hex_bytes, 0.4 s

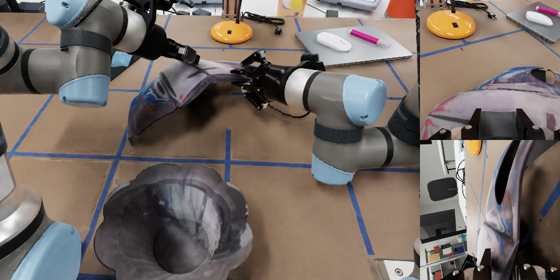R 61 394 572, -61 34 71, 13 93 -34, 22. L -53 374 624, 58 62 52, 76 -19 -62, 39. Camera 481, -1 73 68, 100 1 0

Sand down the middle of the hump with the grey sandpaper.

800800800800800800FF08197598287E97F07B8FFF
